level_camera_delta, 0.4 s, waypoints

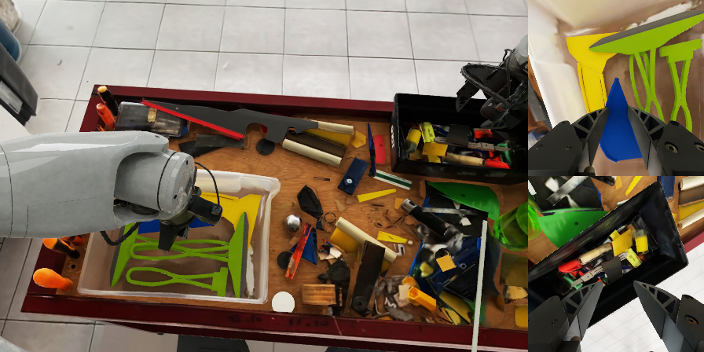R 408 618 428, -4 99 12, -78 -11 61, 51. L -145 694 238, 1 99 12, -26 12 -96, 38. Camera 745, 0 90 43, 100 0 0

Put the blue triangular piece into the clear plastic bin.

R500500500500500500501 L500525500500500500496
